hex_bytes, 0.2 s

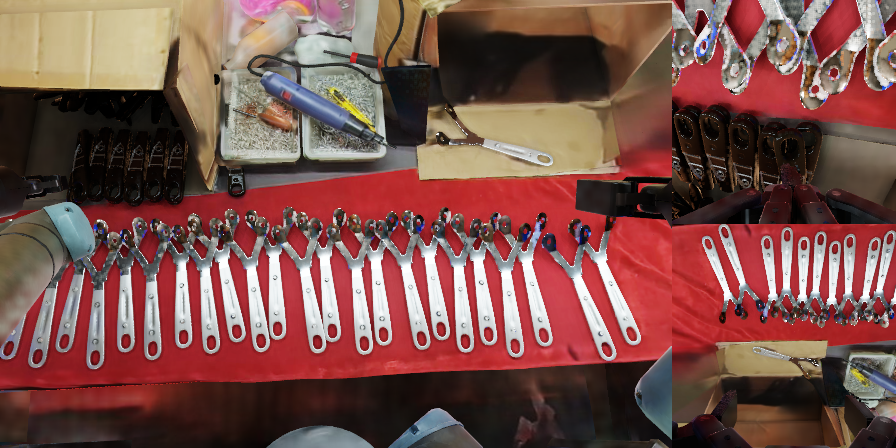R 290 475 219, 2 88 47, -100 1 1, 88. L -470 815 390, 20 84 50, -97 25 -3, 0. Camera 892, 0 93 36, 100 0 0

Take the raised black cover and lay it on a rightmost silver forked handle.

8008008008008008000007878128678067CF7BC9B8
